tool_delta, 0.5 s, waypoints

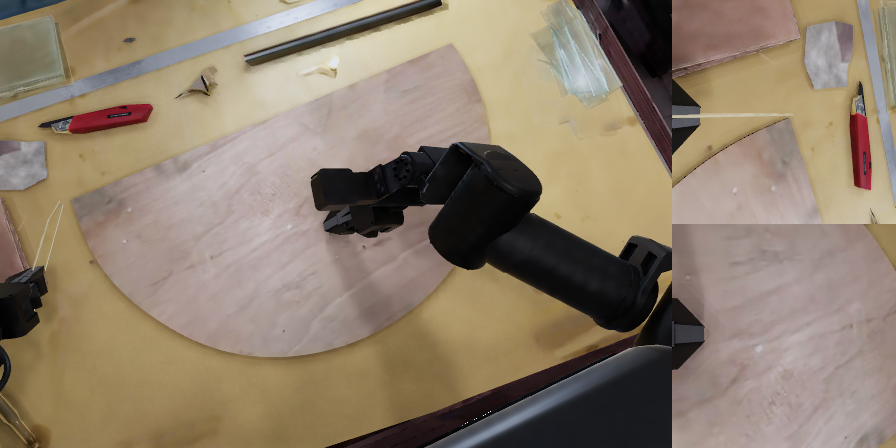R 0 800 210, -55 83 -10, -20 -2 98, 0. L -414 741 117, -3 84 54, 100 -2 8, 2. Camera 822, 0 97 25, 100 0 0

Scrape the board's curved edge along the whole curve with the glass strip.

R490495505502498502500 L498494502502500500498
